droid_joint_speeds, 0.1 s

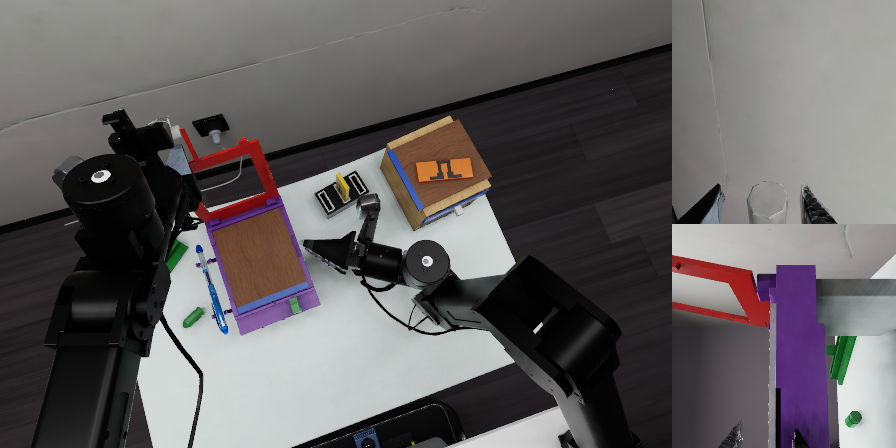R joints 24 136 53 85 -34 90, 430 -15 121, 55 84 1, 0 1 -100, 25. L joints -19 114 107 -16 -4 -99, 585 108 309, 85 -23 -48, 50 1 87, 40. Camera 303 -3 807, 21 -9 -97, -34 -94 1

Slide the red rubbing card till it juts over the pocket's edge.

[0.00, 0.00, 0.00, 0.00, 0.00, 0.00, 0.72, 0.03, -0.50, -0.55, 0.00, 0.01, 0.02, 0.50]
